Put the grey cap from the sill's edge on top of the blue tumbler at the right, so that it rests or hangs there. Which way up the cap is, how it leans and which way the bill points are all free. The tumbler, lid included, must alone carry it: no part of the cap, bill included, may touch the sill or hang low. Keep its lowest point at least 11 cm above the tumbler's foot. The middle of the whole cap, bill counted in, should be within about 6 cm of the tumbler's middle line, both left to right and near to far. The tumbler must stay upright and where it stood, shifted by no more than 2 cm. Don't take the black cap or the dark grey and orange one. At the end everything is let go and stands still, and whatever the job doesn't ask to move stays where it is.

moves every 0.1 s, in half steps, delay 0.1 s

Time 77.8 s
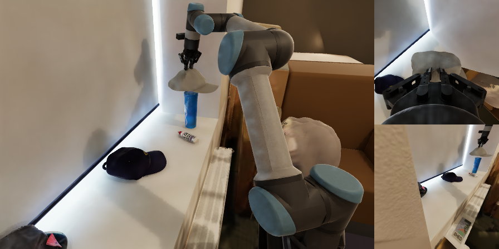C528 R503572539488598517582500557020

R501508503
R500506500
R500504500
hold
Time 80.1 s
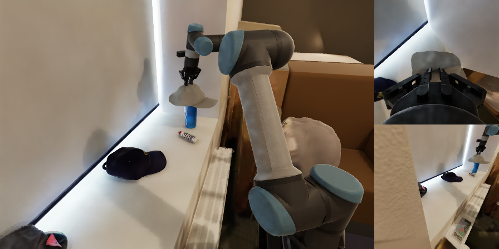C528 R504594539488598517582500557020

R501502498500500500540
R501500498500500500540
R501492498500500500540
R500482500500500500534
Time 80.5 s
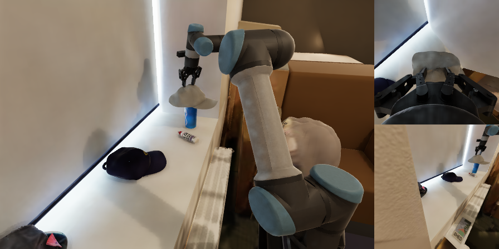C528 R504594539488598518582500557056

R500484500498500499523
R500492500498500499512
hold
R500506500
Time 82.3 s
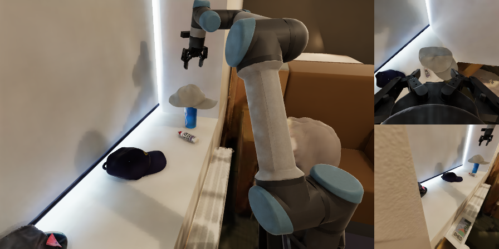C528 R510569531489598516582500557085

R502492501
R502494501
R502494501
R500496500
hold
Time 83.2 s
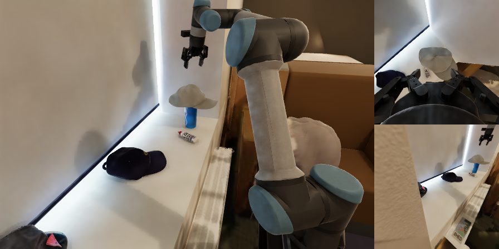C528 R510568531488598517582500557085

hold
hold
hold
hold
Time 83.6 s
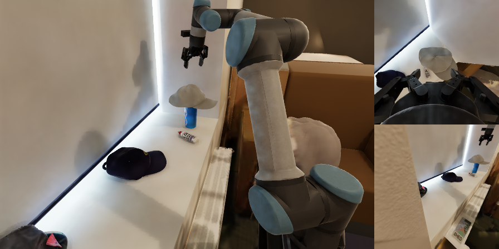C528 R510568531488598517582500557085

hold
hold
hold
hold
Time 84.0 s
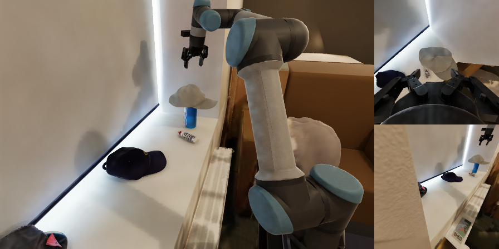C528 R510568531488598517582500557085

done
